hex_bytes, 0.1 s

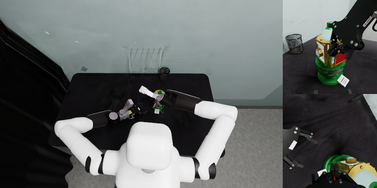R 68 1095 578, -29 84 46, 51 -28 82, 0. L 7 1166 546, 81 34 47, 50 1 -87, 67. Camera 1249, 0 87 50, 100 0 0

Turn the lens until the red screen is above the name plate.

7E07F27E881180F7DFFFF800800800800800800004
